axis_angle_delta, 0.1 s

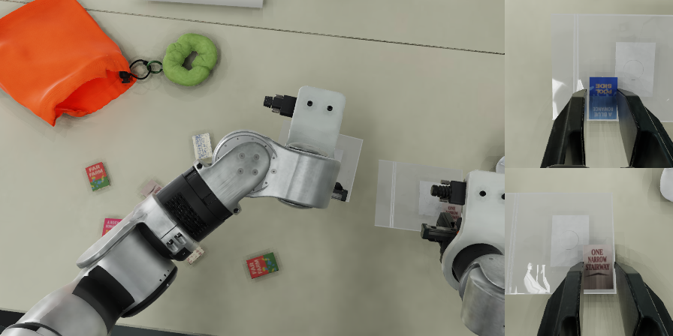R 310 -198 17, 67 7 -74, 10 -100 -1, 20. L 337 -21 18, 42 -1 -91, -4 -100 -1, 20. Camera 65 -17 689, 36 8 -93, 22 -98 0

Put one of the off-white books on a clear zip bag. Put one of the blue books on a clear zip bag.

right position: 0.0 0.0 0.0; gripper: 0.9
left gripper: 1.0
